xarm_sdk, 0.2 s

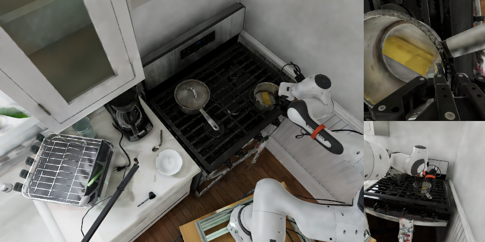R 447 -379 127, 28 5 -96, -95 -16 -29, 10. Camera 50 316 1198, 41 -16 -90, -37 -93 0
arm.set_servo_cartesian([447.4, -379.3, 127.2, -163.4, 0.0, -80.6])
arm.set_gripper_position(93)

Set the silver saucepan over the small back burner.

arm.set_servo_cartesian([474.8, -372.9, 129.3, -163.0, 0.1, -84.0])
arm.set_gripper_position(1)
